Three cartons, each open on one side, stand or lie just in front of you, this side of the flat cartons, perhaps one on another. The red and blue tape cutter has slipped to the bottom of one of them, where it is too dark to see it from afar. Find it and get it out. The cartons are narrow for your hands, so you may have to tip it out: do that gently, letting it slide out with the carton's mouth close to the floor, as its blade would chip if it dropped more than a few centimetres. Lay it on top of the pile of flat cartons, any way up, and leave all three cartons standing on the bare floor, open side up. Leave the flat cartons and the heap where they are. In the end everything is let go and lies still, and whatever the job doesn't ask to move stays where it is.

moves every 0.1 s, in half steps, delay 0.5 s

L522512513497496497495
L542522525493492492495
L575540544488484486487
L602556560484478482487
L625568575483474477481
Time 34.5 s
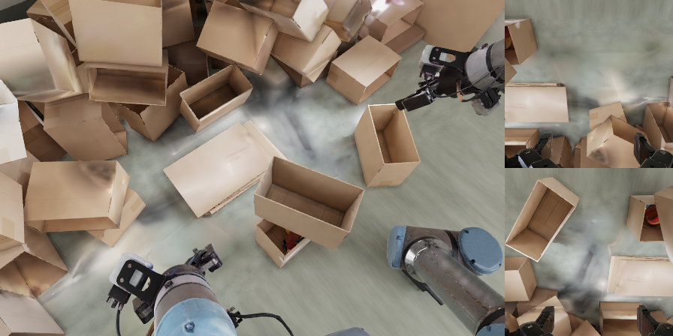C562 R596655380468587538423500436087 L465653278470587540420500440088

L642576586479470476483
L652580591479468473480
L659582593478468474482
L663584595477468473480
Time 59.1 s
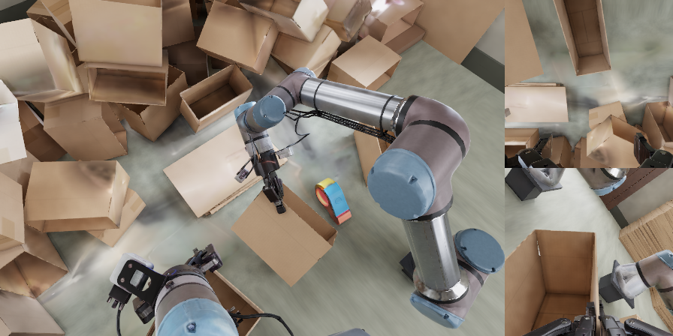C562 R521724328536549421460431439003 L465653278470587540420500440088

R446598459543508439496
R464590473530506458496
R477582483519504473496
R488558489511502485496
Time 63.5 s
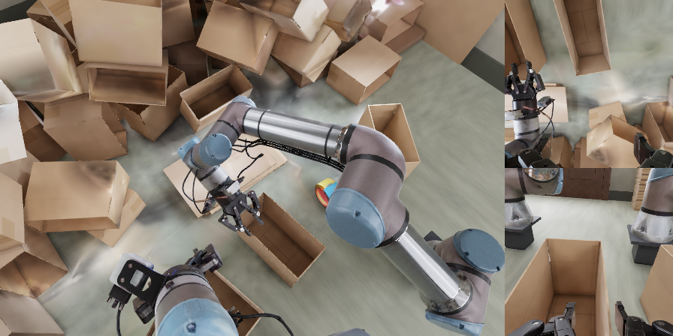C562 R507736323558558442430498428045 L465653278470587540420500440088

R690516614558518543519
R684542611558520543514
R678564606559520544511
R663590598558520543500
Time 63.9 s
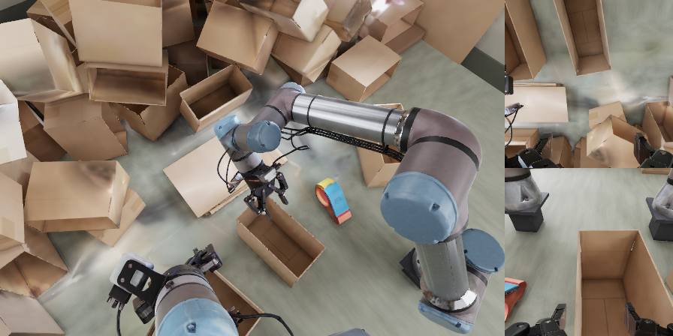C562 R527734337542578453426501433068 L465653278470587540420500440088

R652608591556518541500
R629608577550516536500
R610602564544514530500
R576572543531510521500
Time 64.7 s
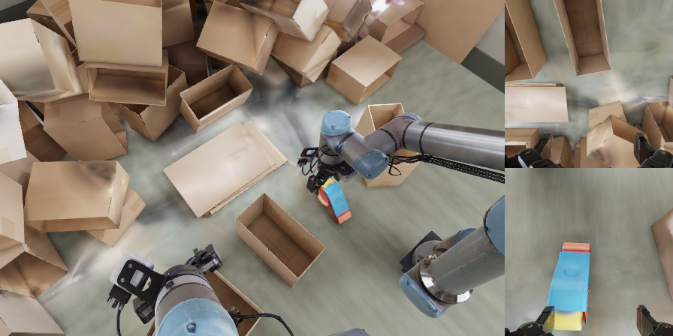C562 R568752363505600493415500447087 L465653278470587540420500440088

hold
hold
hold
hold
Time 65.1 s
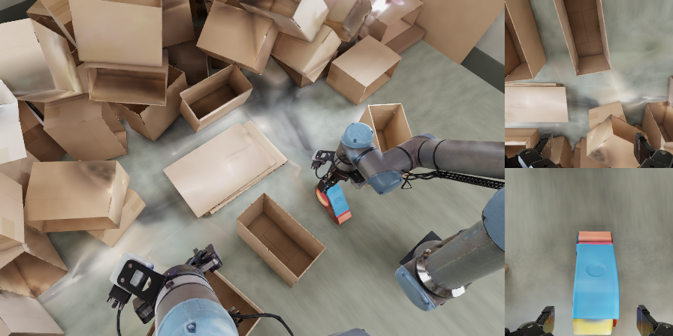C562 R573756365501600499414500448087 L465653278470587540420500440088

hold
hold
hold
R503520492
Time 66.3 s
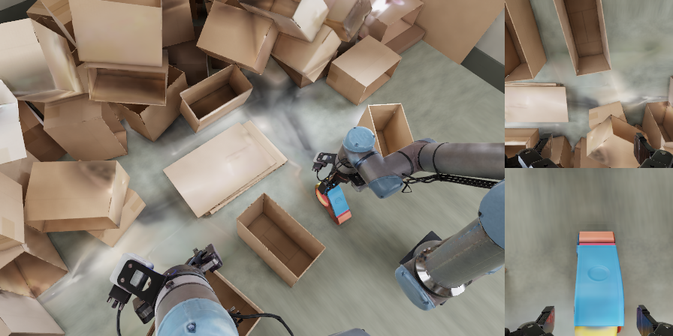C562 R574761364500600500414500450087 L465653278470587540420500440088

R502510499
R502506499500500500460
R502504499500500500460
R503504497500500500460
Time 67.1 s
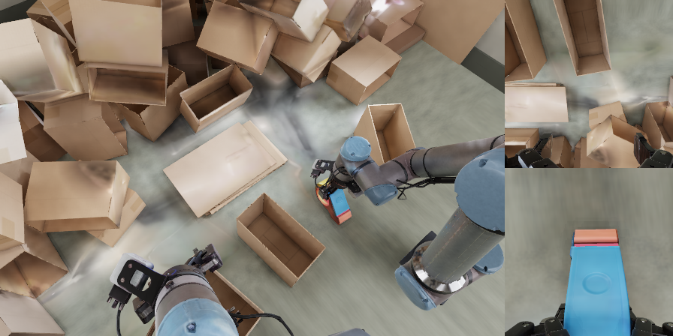C562 R574769364500600501413500450059 L465653278470587540420500440088

R502502499
R502502499
hold
hold
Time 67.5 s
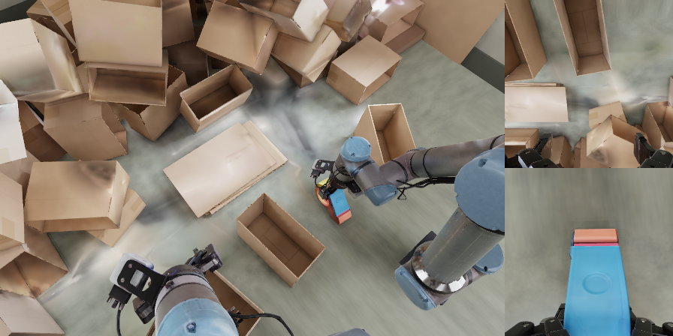C562 R574769364500600500413500450059 L465653278470587540420500440088

R503502497
R502502499
R502502499
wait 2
R502502499
R502502499
R502502499
R502502499
R502502499
R502502499
R500476500
R496450501
R453440516
R411436534
R366446549
R332454559
R312462564
R300466568
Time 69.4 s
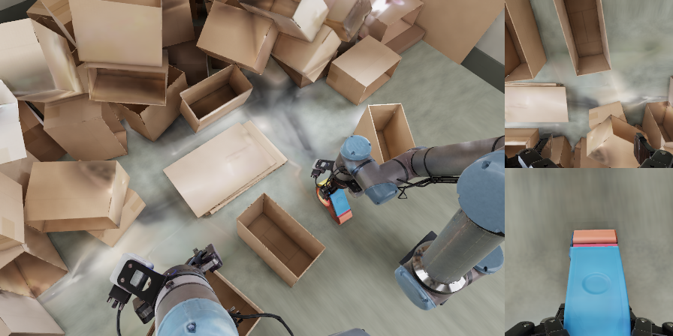C562 R573766364500600499413500450059 L465653278470587540420500440088

R293470569
R292472570
R290478569
R289486570
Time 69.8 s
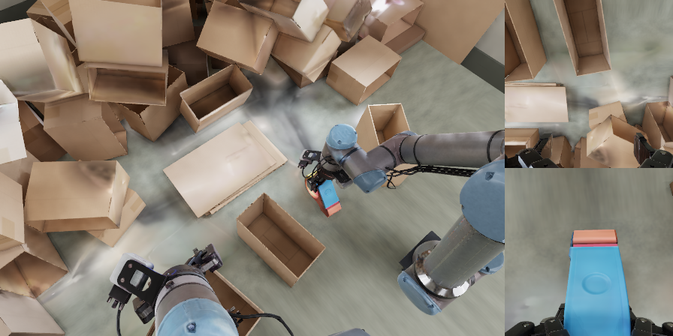C562 R557760370500600500413500450059 L465653278470587540420500440088

R289494570
R289502570
R289508570
R290510569
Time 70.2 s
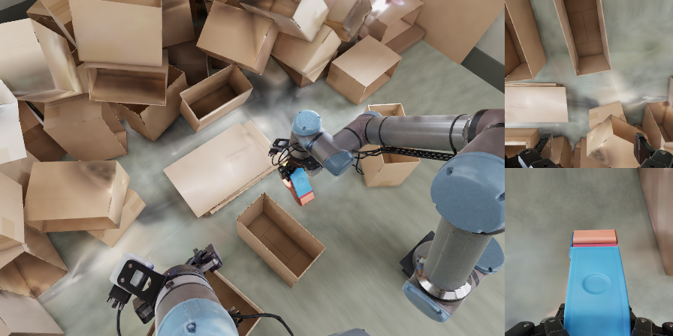C562 R532756379500600500413500450059 L465653278470587540420500440088

R293512569
R298514568
R322520560
R347528549
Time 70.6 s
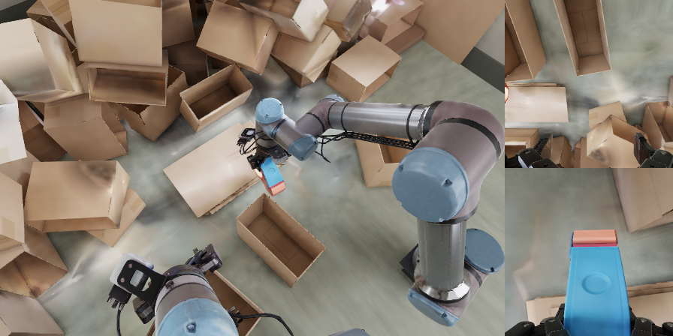C562 R504756389500600500413500450059 L465653278470587540420500440088

R392538534
R430546520
R459538511
R480528504
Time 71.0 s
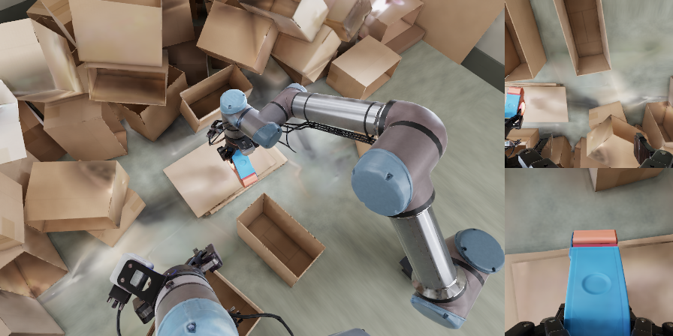C562 R482757397500600500413500450059 L465653278470587540420500440088

R489516502
R494508500
R497504500
hold
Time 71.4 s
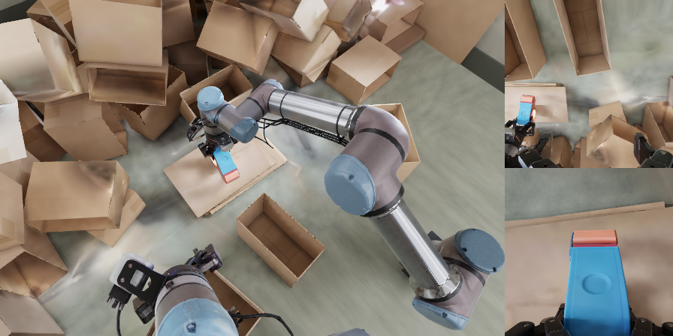C562 R470761401500600500413500450059 L465653278470587540420500440088

hold
hold
hold
R500500500500500500529
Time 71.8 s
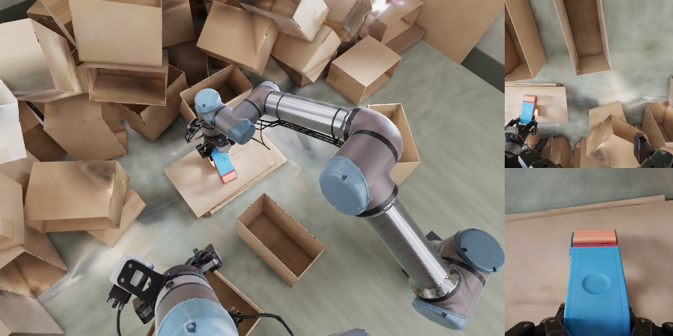C562 R469763401500600499413500450059 L465653278470587540420500440088

R500500500500500500529
R500500500500500500529
R500500500500500500529
R500500500500500500527
R500500500502500499510
hold
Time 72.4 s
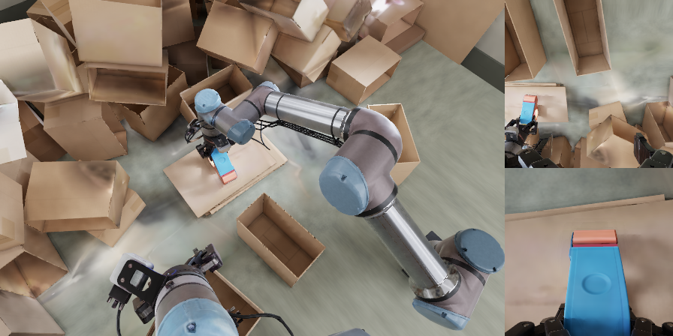C562 R469763401500600499413500450059 L465653278470587540420500440088

hold
hold
hold
hold
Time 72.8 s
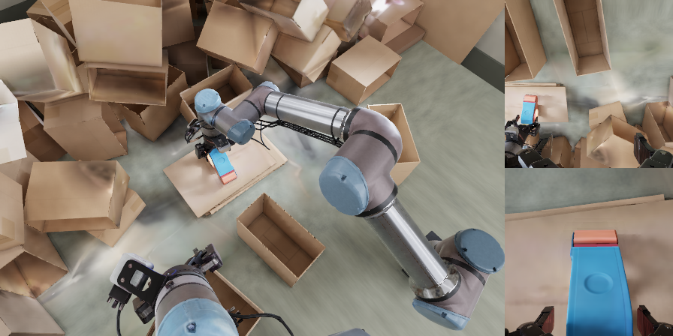C562 R469763401500600500413500450087 L465653278470587540420500440088

hold
hold
R500468500
R500438500
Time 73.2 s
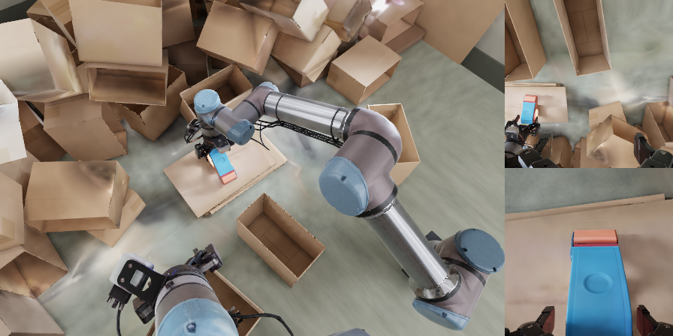C562 R469763401500600500413500450087 L465653278470587540420500440088

R500396500
R498360501
R498332501
R498312501
R500316500
R500326500
R500372500
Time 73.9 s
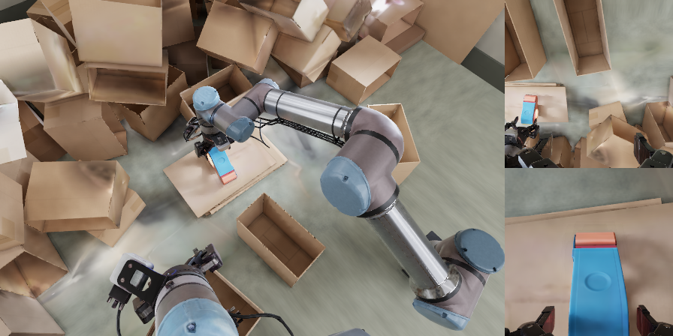C562 R469756401501600500413501450087 L465653278470587540420500440088

R500414500
R500448500
R500470500
R500482500
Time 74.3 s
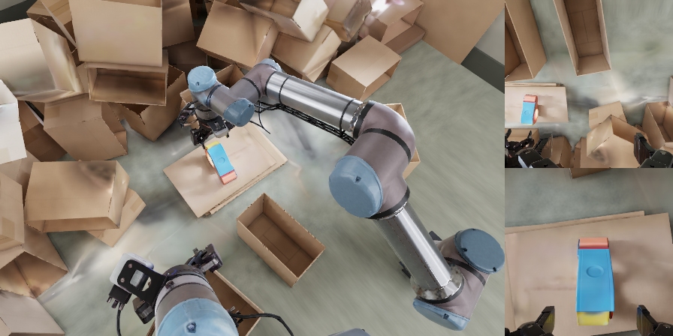C562 R469735401501600500413501450087 L465653278470587540420500440088

R500488500
R500494500
hold
hold
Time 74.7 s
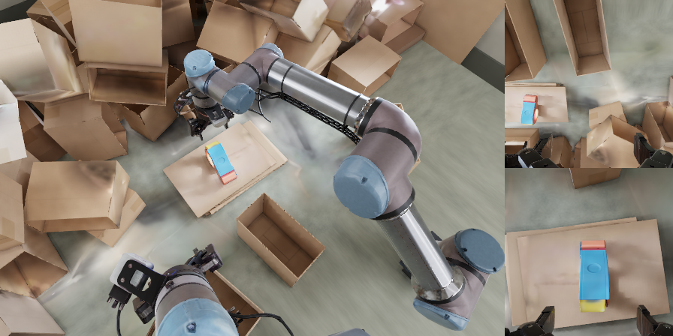C562 R469726401501600500413501450087 L465653278470587540420500440088

R500506500
R500506500
R500506500
R500506500
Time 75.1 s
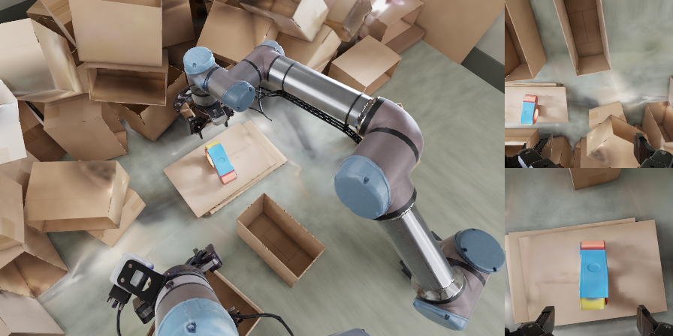C562 R469724401501600500413501450087 L465653278470587540420500440088

hold
hold
hold
hold
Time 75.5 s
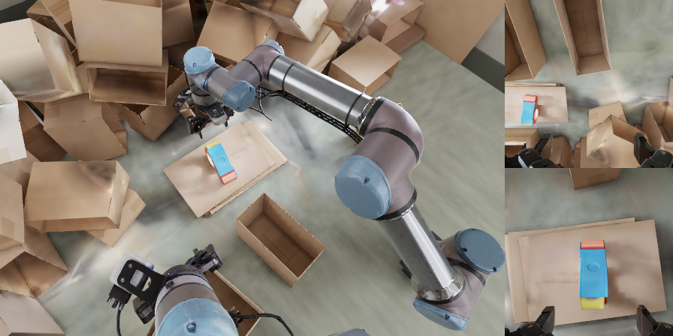C562 R469724401500600500413500450087 L465653278470587540420500440088

hold
hold
hold
hold
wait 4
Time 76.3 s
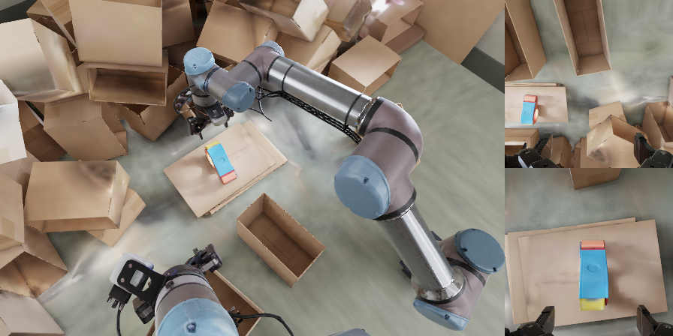C562 R469725401501600500413501450087 L465653278470587540420500440088

done
